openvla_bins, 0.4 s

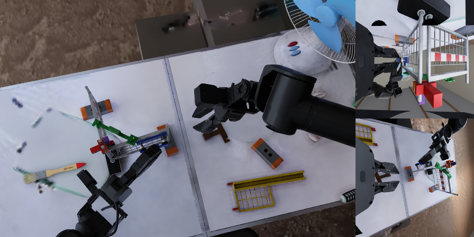R 59 8 1056, -47 30 83, -5 -95 32, 27. L -62 90 1029, 68 -69 25, -1 -35 -94, 14. Camera 1112, 0 -34 -94

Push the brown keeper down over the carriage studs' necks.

128 128 128 128 128 128 64 127 124 130 129 128 127 28
